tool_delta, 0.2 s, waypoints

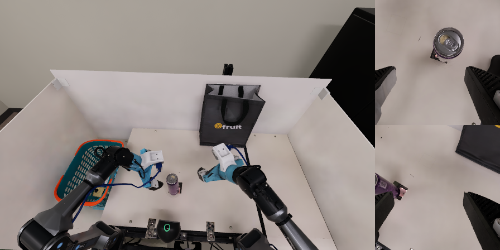R 113 622 309, -29 77 57, 90 1 44, 94. L -128 689 307, 43 89 15, 25 4 -97, 93. Camera 886, 1 76 65, 100 -1 0

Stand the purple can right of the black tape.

R499466524506497490500 L476493479507504486501
